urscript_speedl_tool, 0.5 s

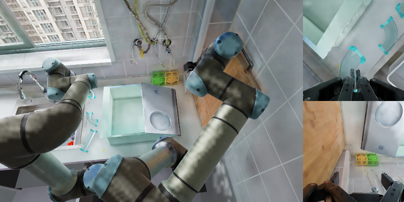R 196 629 566, -5 87 49, -100 -1 -8, 88. L -414 913 661, 22 96 19, -71 29 -64, 5. Camera 1266, -2 84 54, 100 2 0

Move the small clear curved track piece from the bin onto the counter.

speedl(in_tool([0.000, 0.000, 0.000, 0.00, 0.00, 0.00]), a=5) # right
rq_move(0) # right
speedl(in_tool([-0.006, 0.047, 0.146, 0.00, 0.01, 0.03]), a=5) # left
rq_move(255) # left
